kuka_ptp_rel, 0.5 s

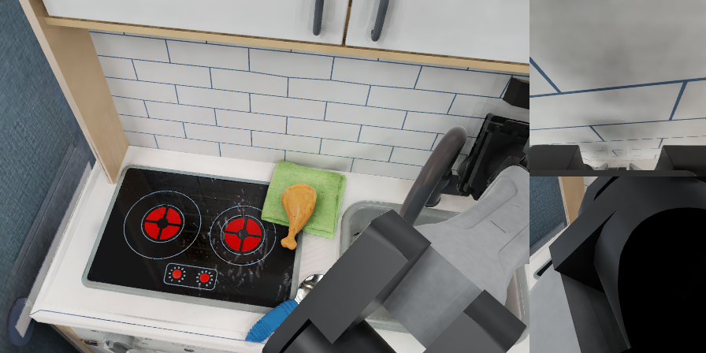R joints -41 141 114 -17 -38 -19, 509 -327 127, 83 8 -55, -1 -99 -16, 24. Camera 95 -108 679, 55 8 -83, 15 -99 0

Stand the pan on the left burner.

PTP_REL {A1 -1.79, A2 -6.29, A3 -8.76, A4 -1.77, A5 2.75, A6 -2.13}
GRIP(24.7)
